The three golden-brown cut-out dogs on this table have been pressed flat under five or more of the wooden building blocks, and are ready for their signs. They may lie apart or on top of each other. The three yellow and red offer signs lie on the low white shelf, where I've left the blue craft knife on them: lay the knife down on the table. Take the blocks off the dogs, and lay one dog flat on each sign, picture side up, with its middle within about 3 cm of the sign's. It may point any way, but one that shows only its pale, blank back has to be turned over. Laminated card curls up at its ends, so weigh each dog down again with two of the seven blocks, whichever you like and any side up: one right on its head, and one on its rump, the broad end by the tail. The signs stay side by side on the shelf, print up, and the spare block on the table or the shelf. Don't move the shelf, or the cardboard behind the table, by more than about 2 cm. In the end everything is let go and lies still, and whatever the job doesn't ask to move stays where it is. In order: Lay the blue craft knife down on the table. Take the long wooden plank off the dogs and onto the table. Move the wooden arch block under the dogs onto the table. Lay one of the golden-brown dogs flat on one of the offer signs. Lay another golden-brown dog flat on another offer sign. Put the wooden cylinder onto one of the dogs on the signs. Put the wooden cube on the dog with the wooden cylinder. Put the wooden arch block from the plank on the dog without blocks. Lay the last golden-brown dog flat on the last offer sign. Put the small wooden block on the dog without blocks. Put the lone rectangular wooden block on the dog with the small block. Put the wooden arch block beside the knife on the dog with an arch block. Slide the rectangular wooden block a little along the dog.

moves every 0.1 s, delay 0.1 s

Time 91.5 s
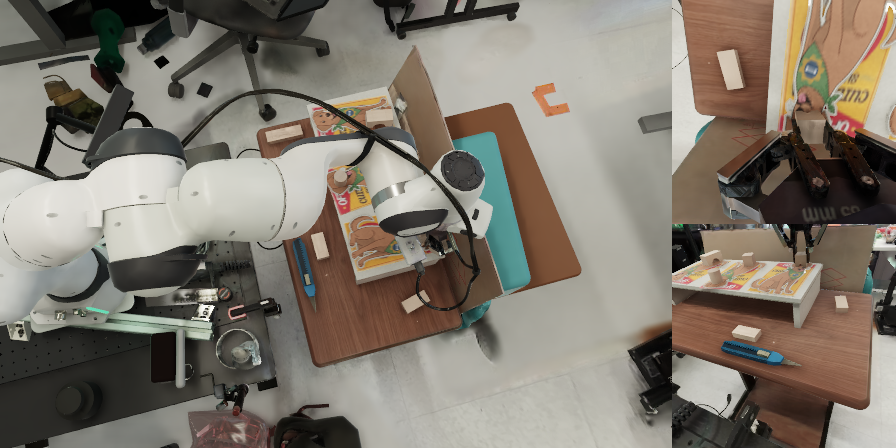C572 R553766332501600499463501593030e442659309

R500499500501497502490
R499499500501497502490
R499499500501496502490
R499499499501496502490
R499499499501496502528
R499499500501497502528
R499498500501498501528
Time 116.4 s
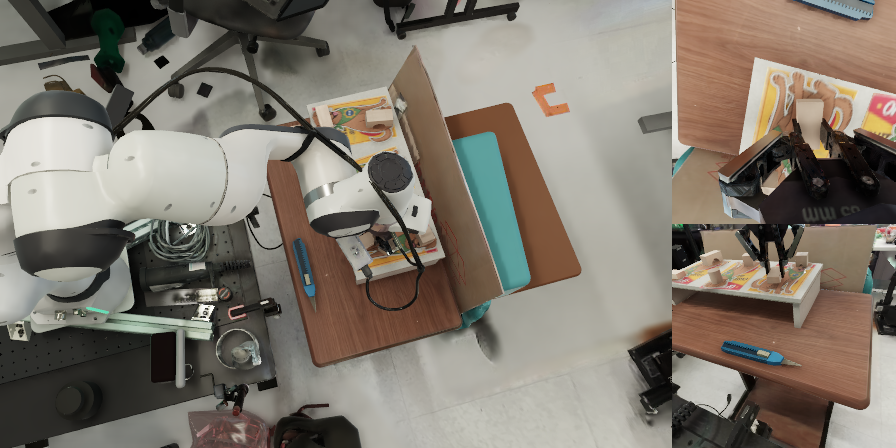C572 R525765332501600500450501587028e425639310

R483501498
R488504499
R493504499
R496503500
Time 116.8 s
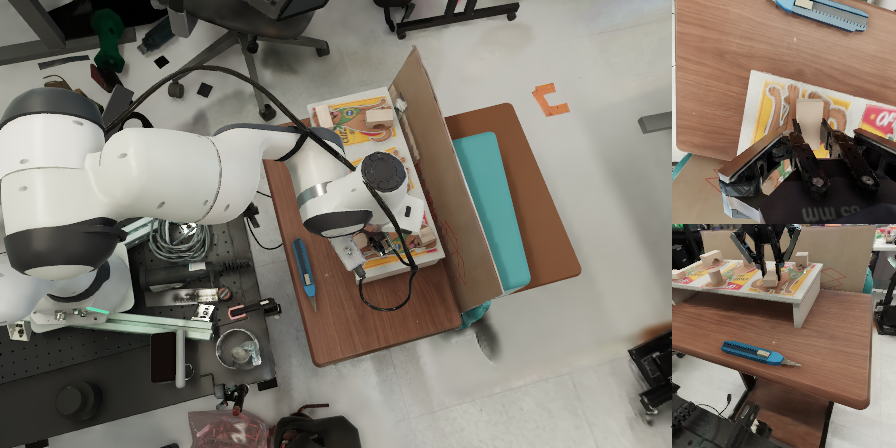C572 R522766331500600499450501587028e423638311

R498502500
hold
hold
hold
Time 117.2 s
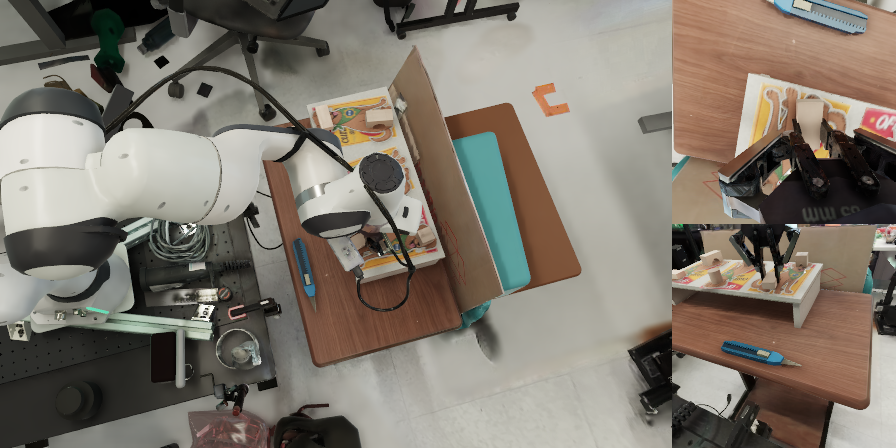C572 R521767331500600499450501587028e423638311

hold
R500499499501500500529
R500499499501500500529
R500498500501500500529
R499498501501500500521
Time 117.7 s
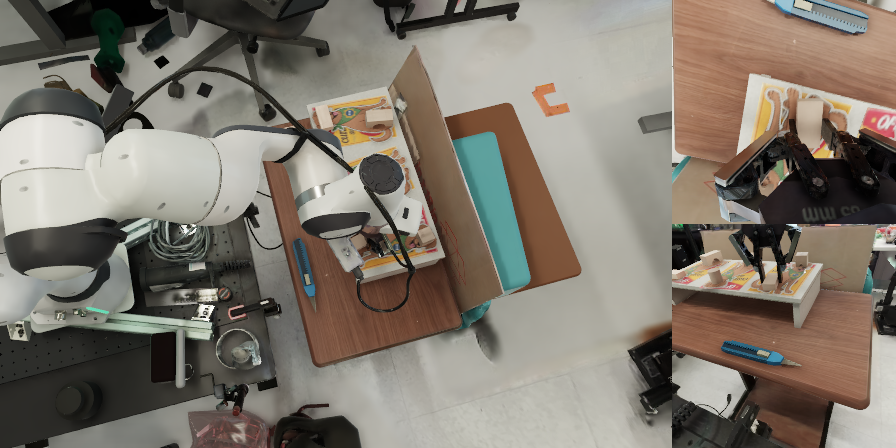C572 R521767331500600499450501587041e423637310

R499481502501500500512
R499464502
R489439506501500499531
R477419508502499499531
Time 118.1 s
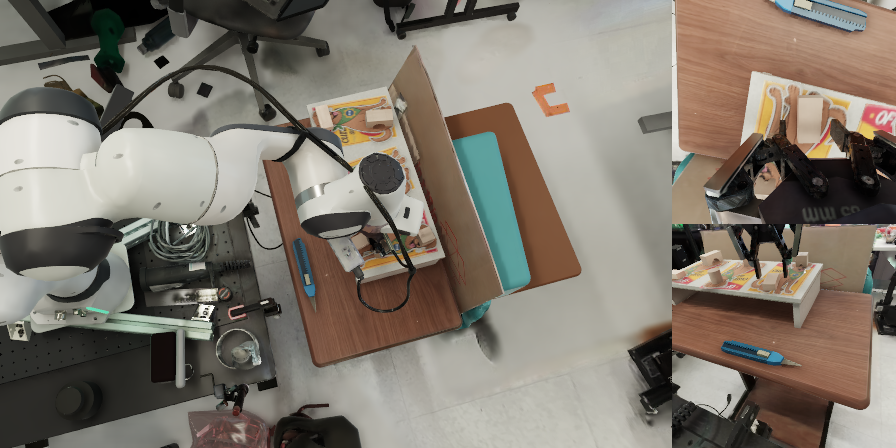C572 R522763331501600500451501587058e420636310

R452418516503498496529
R429426521505498493519
R410438523505498492510
R401445523505498490500
